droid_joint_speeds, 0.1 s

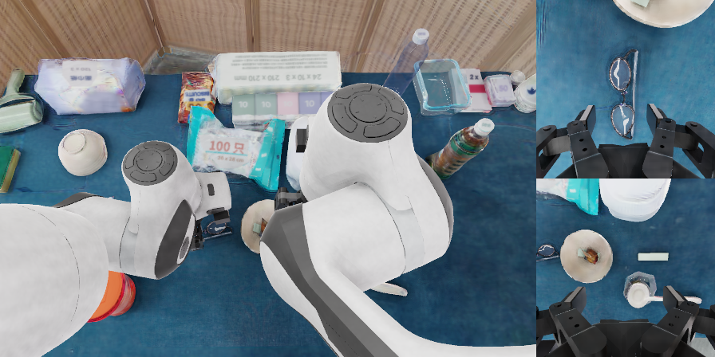R joints 38 -8 -11 -141 -2 134 -23, 415 -42 217, 0 0 -100, 11 -99 0, 85. L joints -20 8 12 -154 -5 161 22, 409 194 62, 0 0 -100, -95 -32 0, 57. Camera 233 27 819, 37 3 -93, 11 -99 1

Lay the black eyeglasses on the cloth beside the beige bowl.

[0.00, 0.00, 0.00, 0.00, 0.00, 0.00, 0.00, 0.01, 0.10, -0.69, 0.13, -0.02, 0.31, -0.66, -0.04, 0.01]
